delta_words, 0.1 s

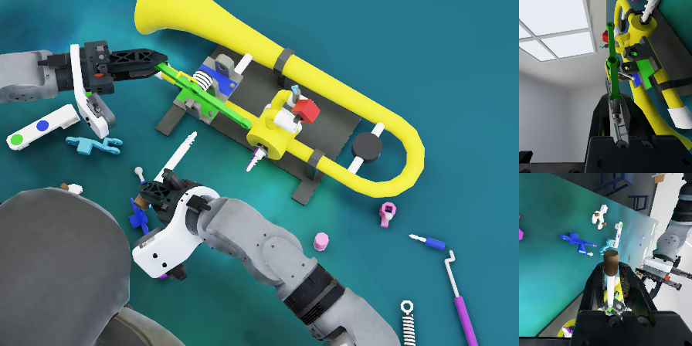R -141 818 284, -69 57 45, -45 -82 35, 18. L -132 771 448, 97 13 20, -15 98 8, 14. Camera 949, 0 93 36, 100 0 0

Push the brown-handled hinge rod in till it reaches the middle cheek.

R left 10 up 4 away 6 tipaway 2 tipleft 1 close 18 L right 0 tipaway 0 close 14
